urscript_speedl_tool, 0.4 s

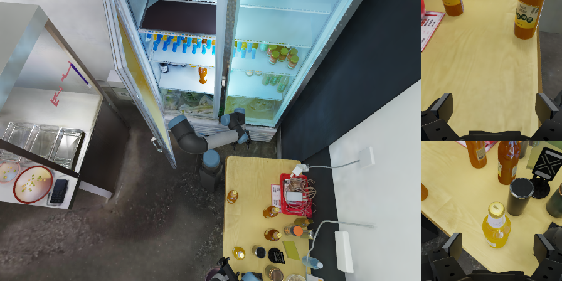R 119 1400 -172, 48 82 32, 55 0 -83, 75. L 223 1580 561, 8 64 -77, -100 0 -10, 85. Camera 1695, 0 93 37, 100 0 0

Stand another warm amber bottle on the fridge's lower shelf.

speedl(in_tool([0.000, 0.000, 0.000, 0.00, 0.00, 0.00]), a=5) # right
rq_move(31) # right
speedl(in_tool([0.134, -0.052, 0.164, -0.86, 0.21, 0.63]), a=5) # left
rq_move(0) # left
